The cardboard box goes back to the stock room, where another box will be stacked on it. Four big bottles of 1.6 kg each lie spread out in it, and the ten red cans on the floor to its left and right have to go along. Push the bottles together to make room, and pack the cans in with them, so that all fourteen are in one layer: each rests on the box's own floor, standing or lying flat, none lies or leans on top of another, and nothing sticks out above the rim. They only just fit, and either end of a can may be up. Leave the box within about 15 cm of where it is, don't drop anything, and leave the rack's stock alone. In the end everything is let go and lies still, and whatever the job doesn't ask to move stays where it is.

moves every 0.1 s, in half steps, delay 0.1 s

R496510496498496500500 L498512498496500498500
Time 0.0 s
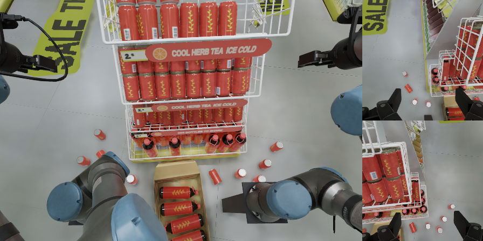C565 R599620352499587549600501500087 L390623348501590544600499502088

R493522493494494499500 L496522498493500495500
R482550481488484497500 L491556493483498487500
R478570474484478495500 L489578491474498482500
R465604463477466494500 L483616485464496475500
R458620456473460494500 L480634482459496469500
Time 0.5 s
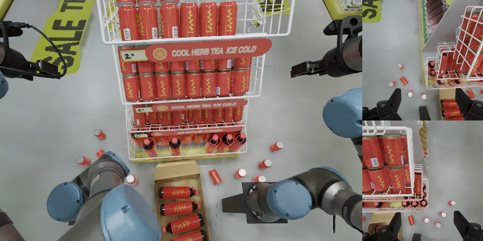C565 R596630348496591542599499511087 L388634347508594534600491503088

R451636450469452495500 L478652478455496466500
R449640448467448495500 L478654476455498466500
R445644449467442493500 L478658474457498468500
R443644451467436493500 L479658472461496469500
R440640455471428493500 L479658472463496473500
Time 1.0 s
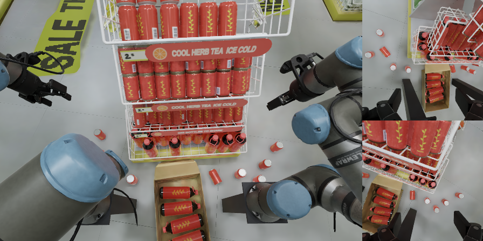C565 R585660337490598515587501549087 L383668342532595502594468513088

R438640459471420495500 L479656472468496475500
R434634462474414496500 L479656470470496479500
R437628463474412498500 L479656470474496480500
R435624466478412500500 L481656470476496484500
R435624468480412502500 L481656470481496486500
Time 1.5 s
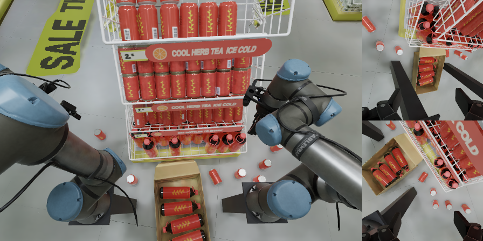C565 R571691328493599488540514590087 L379704335548585481586457525088

R431628468480414504500 L481656468483496489500
R429632466478414504500 L481656468485496491500
R427636464480424504500 L483656467488496495500
R429636466482432504500 L483656467492494497500
R429638466486442503500 L483656465494494501500
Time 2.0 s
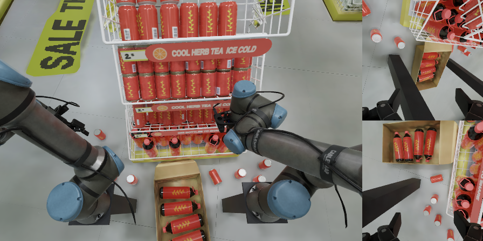C565 R555721321504596471477529593087 L374739328555579473582454533088

R429638466488444503500 L483656465496494502500
R427638466490450505500 L483656465497496506500
R429638468491454507500 L483658467499494508500
R427638468493460509500 L483658465501494512500
R427638468495462508500 L485658465501492516500
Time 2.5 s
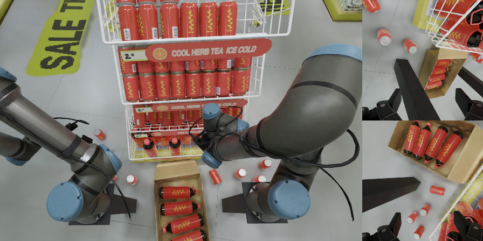C565 R539752314514593467441535573087 L370775321553581474583458538088

R425638469497464510500 L485658465504492520500
R427640468499464512500 L485656465504492520500
R427640468501464516500 L483658467506492524500
R429640466504464518500 L481658468506492526500
R429640468506464520500 L483658467511490531500
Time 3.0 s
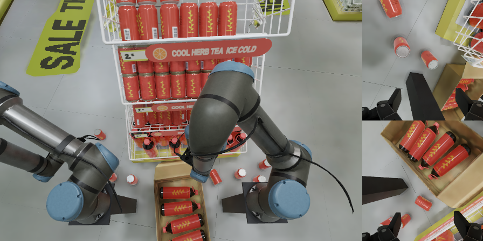C565 R522784307514594470420528552087 L366811314540589480586471542088

R429640466510462519500 L483658467511490533500
R429640466514458521500 L487656471513488537500
R429638464518454520500 L486652475515488539500
R431634464526448518500 L490628483517488537500
R429630464533444515500 L493608489515490533500
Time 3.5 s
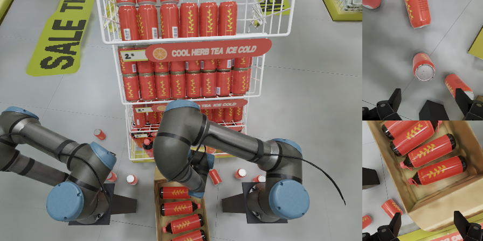C565 R506815299506598483404510525087 L362846307515599492587491548088

R439608467535448511500 L498572496512492523500
R449588472533454509500 L500550498507494515500
R466556481522468504500 L502522500505498508500
R477538486516478503500 L500510500
R489516493506492501500
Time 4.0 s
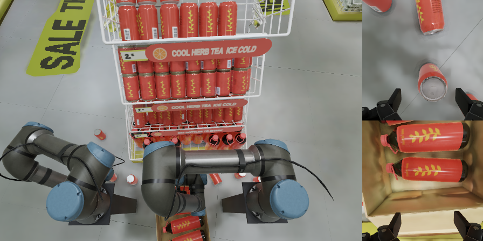C565 R494836293501600508400501491087 L362859306500600500586500551088

R498506496
hold
hold
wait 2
R492506505496500500500 L510502499
R483510508494500501500 L518506496
